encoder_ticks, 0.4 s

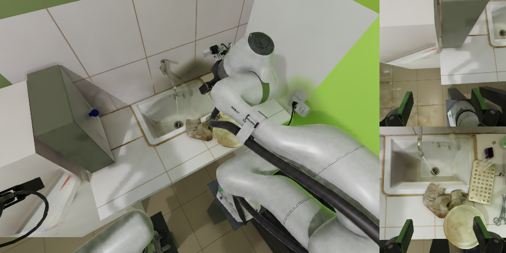R joints -2 -63 -8 -162 -3 126 -6, 343 -301 377, 45 1 -89, 3 -100 0, 91. L joints 8 -84 15 -150 8 96 17, 202 359 487, 51 0 -86, -1 -100 0, 91. Camera -81 39 961, 45 -25 -86, -48 -88 0
2022,1328,1962,206,2013,3478,1980,91,2140,1087,2217,346,2141,3136,2240,91

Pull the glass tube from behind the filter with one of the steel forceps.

2022,1328,1962,206,2013,3478,1980,91,2141,1093,2216,347,2141,3137,2240,91
